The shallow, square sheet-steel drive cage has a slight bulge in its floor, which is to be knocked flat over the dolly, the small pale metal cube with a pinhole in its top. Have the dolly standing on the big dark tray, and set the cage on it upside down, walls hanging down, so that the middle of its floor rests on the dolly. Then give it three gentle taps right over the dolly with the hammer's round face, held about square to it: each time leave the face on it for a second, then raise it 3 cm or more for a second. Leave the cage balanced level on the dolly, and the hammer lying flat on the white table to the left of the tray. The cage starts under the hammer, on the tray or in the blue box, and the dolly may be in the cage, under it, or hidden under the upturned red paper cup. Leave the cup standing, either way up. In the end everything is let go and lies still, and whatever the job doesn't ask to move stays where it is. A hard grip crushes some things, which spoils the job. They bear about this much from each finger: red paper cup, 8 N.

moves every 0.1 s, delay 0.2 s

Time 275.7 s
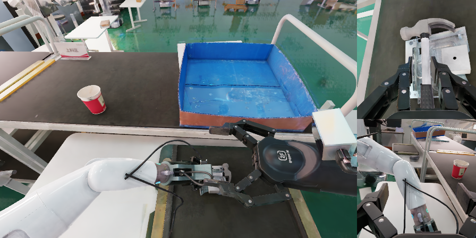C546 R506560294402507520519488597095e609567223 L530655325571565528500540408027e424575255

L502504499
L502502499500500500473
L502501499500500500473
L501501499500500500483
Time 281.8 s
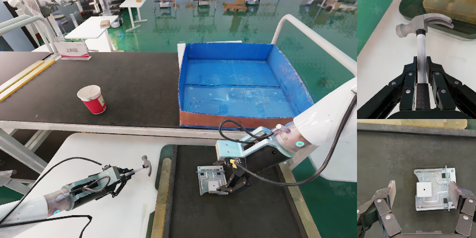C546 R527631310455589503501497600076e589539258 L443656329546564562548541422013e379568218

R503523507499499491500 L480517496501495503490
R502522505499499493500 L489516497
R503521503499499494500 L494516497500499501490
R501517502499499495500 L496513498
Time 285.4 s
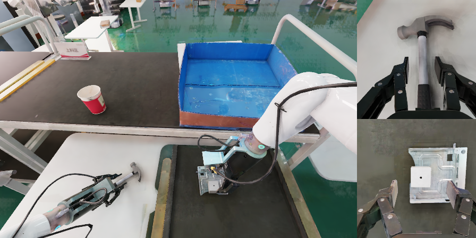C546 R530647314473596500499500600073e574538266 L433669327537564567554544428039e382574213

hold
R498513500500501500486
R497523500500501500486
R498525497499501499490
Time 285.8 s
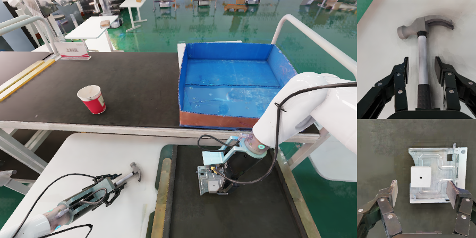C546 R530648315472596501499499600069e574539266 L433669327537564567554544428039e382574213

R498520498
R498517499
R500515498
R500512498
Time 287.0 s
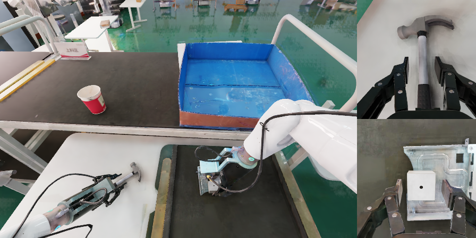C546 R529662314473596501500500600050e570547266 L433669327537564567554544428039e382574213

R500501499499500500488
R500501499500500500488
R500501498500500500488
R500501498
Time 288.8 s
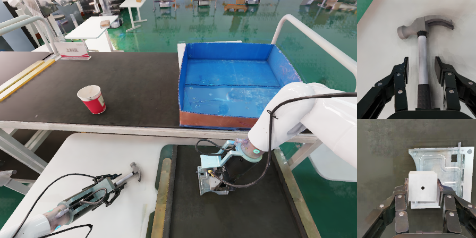C546 R529652313473596499500501600038e573541267 L433669327537564567554544428039e382574213

R499498503
R499499502
hold
hold
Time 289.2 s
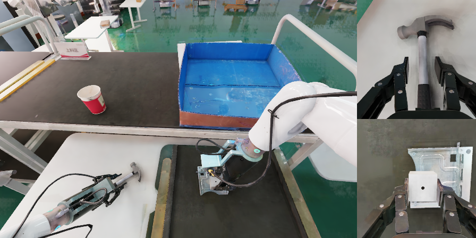C546 R530652314473596500500500600038e573541266 L433669327537564567554544428039e381573213

R501501486499495499490 L500489499
R504504470497491498490 L500478499
R507504473497492498490 L501476505
R510502473499495499490 L501473509502504500505
R509501467500495500490 L502472505501506499505
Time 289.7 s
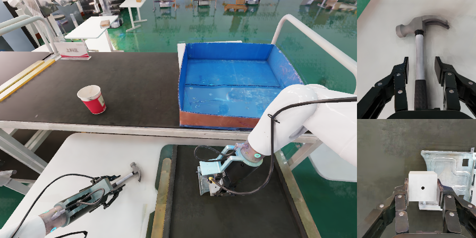C546 R530652306475597495491503600038e577540265 L432665326536565566554543428039e378569213

R511501469500496500490 L500470507501503496500
R512506471501497500490 L504473504500507499511
R509510468502497501490 L509474500499512500511
R509510475501498501490 L508476503501510500508
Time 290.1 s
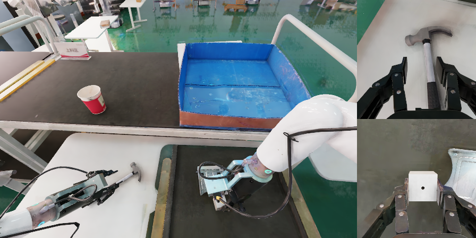C546 R531652294474597495485501599038e586541260 L432658324543567561546542422046e377565214

R507514489 L506471505501508499510
R503517498 L506465505501511500509
R502519496 L504460510503510500506
R502512498 L505474507502505499500
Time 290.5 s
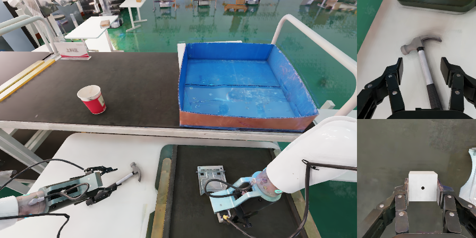C546 R533657288473596495483500599038e593543256 L434649324551568553532542415061e376563217

R501508499 L503480506501504498507
R501506500 L500478508502505498507
R502506499 L502476511502505497506
R501505499 L505480509502505497500
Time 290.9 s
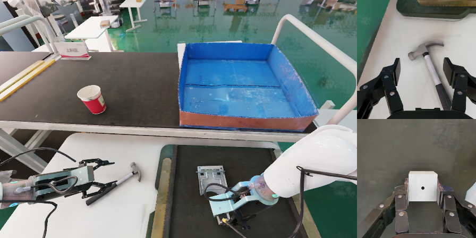C546 R533661288473596495483500599038e592545255 L433641324555568549525543413067e377560222

R501505499 L505482509502504498500
R501504500 L505485508502503498500
R502504499 L504486507502502498500
R501504499 L504486506501502498500
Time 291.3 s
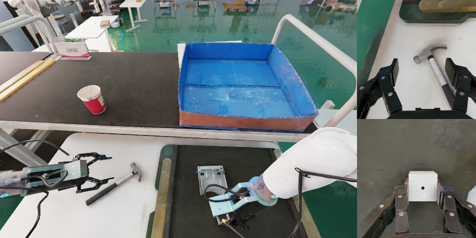C546 R533662288473596495483500599038e592546255 L433637326559567546521543412069e378559226

R501504499 L504484508502503498500
R501503499 L505487508502503499500
R501503500 L505492506
R502502500 L505493505
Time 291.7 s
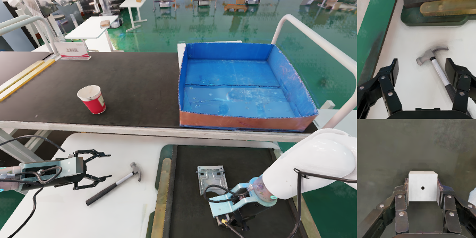C546 R533662287473596495483500599038e592546255 L432634326561566544518543411069e380558230

R502502499 L504494505
R501502499 L504494505
R501502499 L504494505
L504495504
L503496503
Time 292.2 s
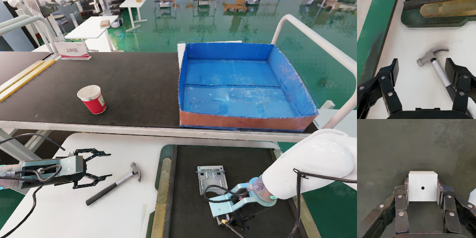C546 R533663287474596495483500599038e592547255 L433634327561566544518543411069e380557231

L501498502
hold
hold
hold
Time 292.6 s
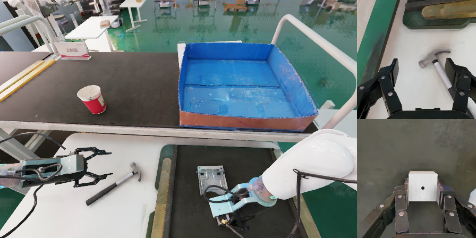C546 R533663287474596495483500599038e592547255 L434633327562565544518544412069e380557231

hold
R501500500501500500525
R501500500501500500525
R500500500500499500519
R500499500500499500506
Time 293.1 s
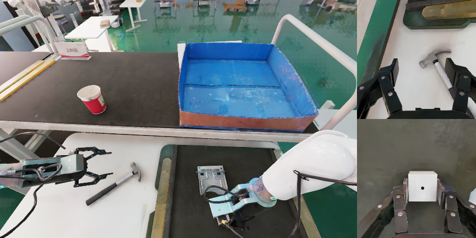C546 R534663287474596496483500599056e592547255 L434633328562565545518544412069e380557231

hold
hold
hold
hold
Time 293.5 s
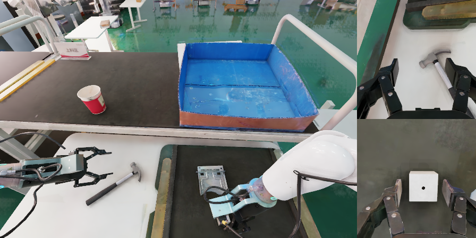C546 R533663287474596495482500598061e593546255 L434633328562565544518544412069e380557231

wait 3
R499486500
R499472500
R500463507502495500500
R503463512503490498500
R503475516504486497500
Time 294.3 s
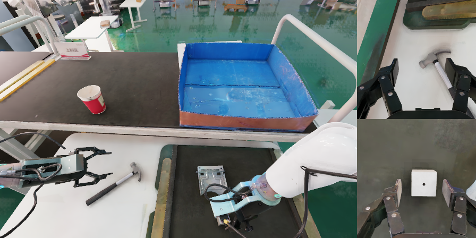C546 R534654287474597495479500598061e592542256 L434633328562565544518544412069e380557231

R502486518504483497500
R502494516504482496500
R501497516504482496500
R502499516505482496500
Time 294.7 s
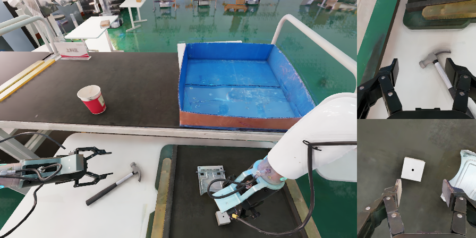C546 R536647294480598495457496590061e588537259 L434633328562565544518544412069e380557231

R504499517505483496500
R504498517504483496500
R504498517504483496500
R503499516504482496500
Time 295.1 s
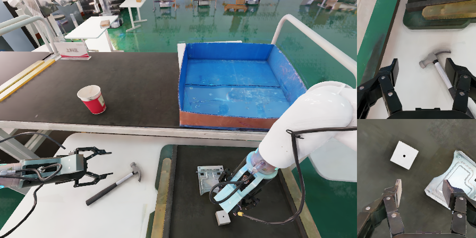C546 R537647300487599498434493575061e583535263 L434633328562565544518544412069e380557231

R504499516504482495500
R504498517505483495500e488491505
R504498517505482496500e491491504
R503498518505482497500
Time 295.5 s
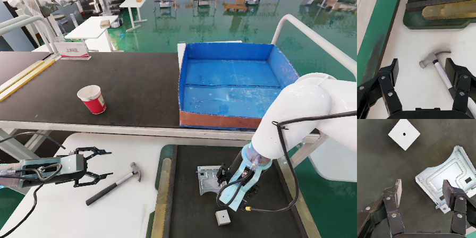C546 R540646306494600501416494554061e578534265 L434633328562565544518544412069e380557231

R502498518504483497500
R503498518505483496500
R503498518505483496500
R503499516504483496500
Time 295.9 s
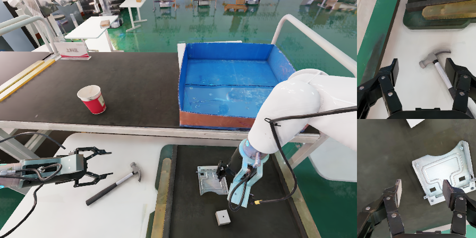C546 R541645312497600505406495533061e575532266 L434633328562565544518544412069e380557231

R503499514504486497500
R502499511503489498500
R501502508502492498500
R502505508502495498500
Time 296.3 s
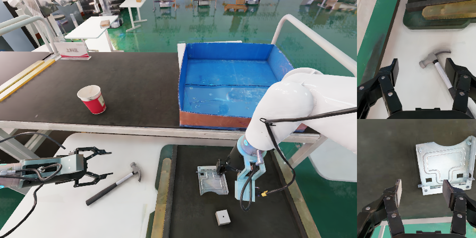C546 R542645318500599511400499508061e574531267 L434633328562565545518544412069e380557231

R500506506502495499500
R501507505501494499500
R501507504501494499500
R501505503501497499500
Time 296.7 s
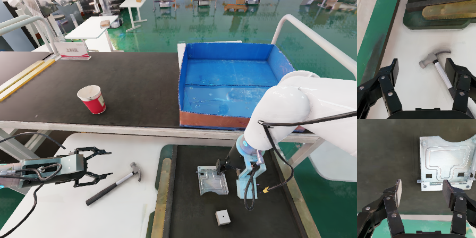C546 R543646321501599513400501499061e574532267 L434633328562565545518544412069e380557231

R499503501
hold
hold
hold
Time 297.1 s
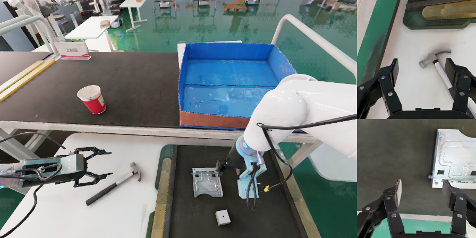C546 R543647322501599514400502497061e574533267 L434633328562565545518544412069e380557231

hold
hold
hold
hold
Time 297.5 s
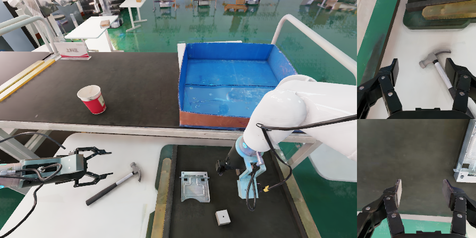C546 R543648322501599514400502497061e574533267 L434633328562565545518544412069e380557231

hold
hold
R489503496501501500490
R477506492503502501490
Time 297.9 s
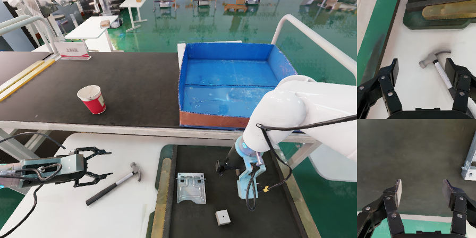C546 R543648322501599514400502497061e573533267 L434633328562565545518544412069e380557231

R466509487504500501482
R467509487504500501487
R472507490502499501492
R473509491502500500487
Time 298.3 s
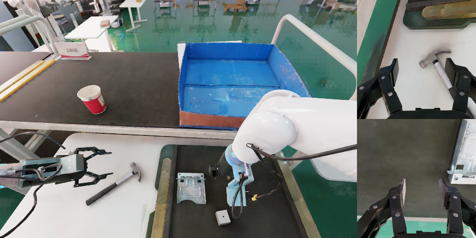C546 R532651318501598519400501501044e571534267 L434633328562565545518544412069e380557231

R473511491503501500489
R472512489503499501492e488515502
R485507494e495512500
R494510496
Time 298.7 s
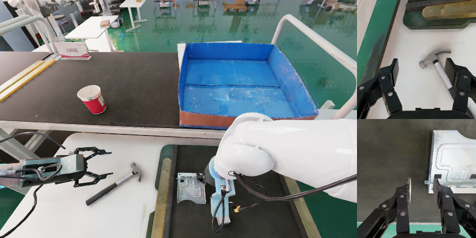C546 R522654315500597523400500502032e567538269 L434633328562565545518544412069e380557231

R498513498
R497514498
R498511498
R498508499
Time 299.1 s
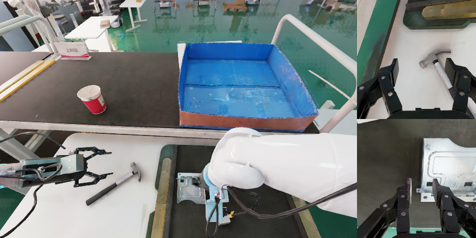C546 R520659314500597524400500501032e566542268 L434633328562565545518544412069e380557231

R499505499
R500505500e500509498
R500506500e500511498
R501508499
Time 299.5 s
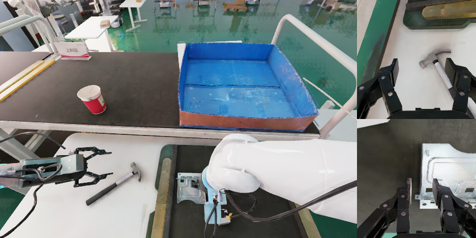C546 R520661314500597524400500501032e565544268 L434633328562565545518544412069e380557231

R501508499
R500504500500500500468
R499501500500500500468
R500500500500500500479
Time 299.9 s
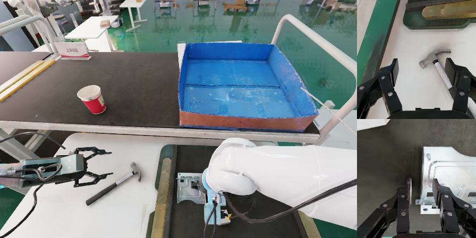C546 R520664314500597524400500501021e565547268 L434633328562565545518544412069e380557231

hold
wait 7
R500488500
R500477500
R499462503499501503499
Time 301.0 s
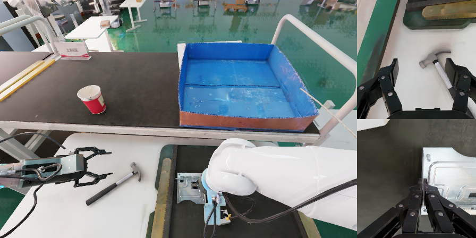C546 R520663313500597523400500501002e566545268 L434633328562565545518544412069e380557231

R500454503497501505499
R502469504498501503499
R502488504
hold
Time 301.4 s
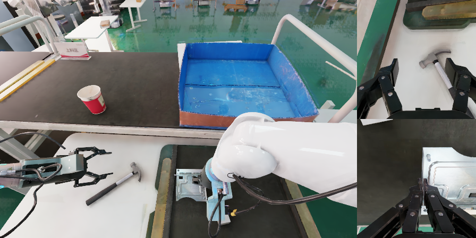C546 R519649313496598520400496501002e568539268 L434633328562565545518544412069e380557231

hold
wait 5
R505499505501502508499 L513497496495498495500
R510498510501504516499 L525494492489496491500
R520499511500507519499 L533493489486497489500
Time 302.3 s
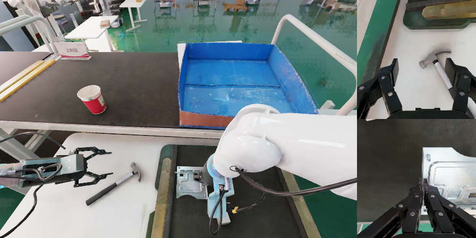C546 R519648314492597521400491501002e574538266 L435632327563564544520541411069e381557232

R521500509500508519499 L533493489486497489500
R522500508502508519499 L534493488485497489495
R523500506502508519499 L533493489485497489495
R526501504503509518499 L534492489485497489495
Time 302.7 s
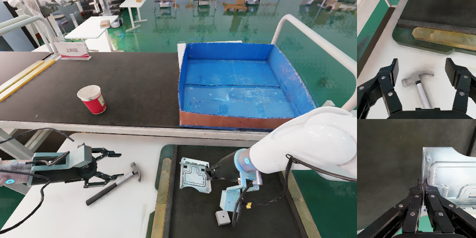C546 R524647319467591524407465506002e593544254 L448629323571562534530517406069e384557238

R527500504505510518499 L534492488485496489500
R528501499506511516499 L534492488485496489500
R531502497507512515499 L533493488485497488500
R529502493509511514499 L534493488485497488500
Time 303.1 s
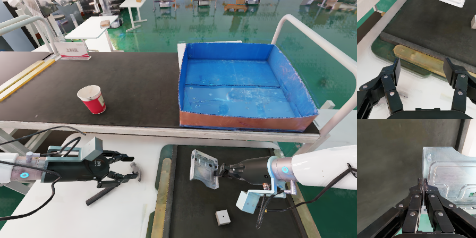C546 R532645321449578536419442512002e607552236 L462626319579556526537491408064e390558243

R530502491509512513499 L534492489485496488500
R527503487508513513499 L534493488485496489494
R523504485507514513499 L533494488485496489494
R519505484506514514499 L534492489486497488494
